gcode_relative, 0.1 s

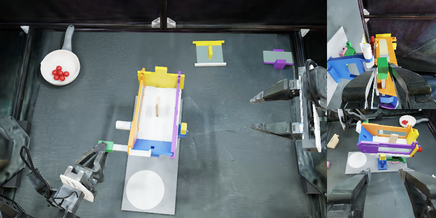R 28 -191 305, 7 88 -48, 100 -8 0, 45. L -18 125 178, 93 -33 -16, 16 -2 99, 16. Camera -173 -23 868, 35 2 -94, 2 -100 -1

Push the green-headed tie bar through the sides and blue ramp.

T1 G91 G1 X0.0 Y0.0 Z0.0 A0.0 B0.0 C0.0 S45.1
T2 G91 G1 X-0.1 Y-3.4 Z0.5 A0.0 B0.0 C0.0 S12.3
